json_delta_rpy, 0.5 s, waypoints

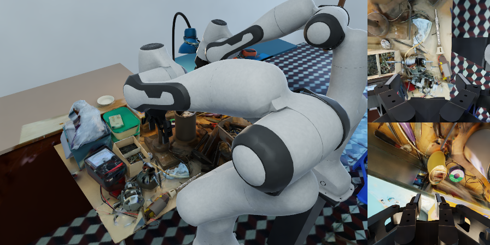R 639 -96 250, 29 15 -95, -48 88 -1, 23. L 327 298 304, 1 -1 -100, -100 0 -1, 85. Camera -318 644 931, 64 -45 -62, -57 -82 0

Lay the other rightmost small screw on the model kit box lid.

{"right": {"position": {"x": -6.3, "y": -126.3, "z": 10.0}, "rotation": {"roll": -0.7, "pitch": 3.7, "yaw": -11.6}}}
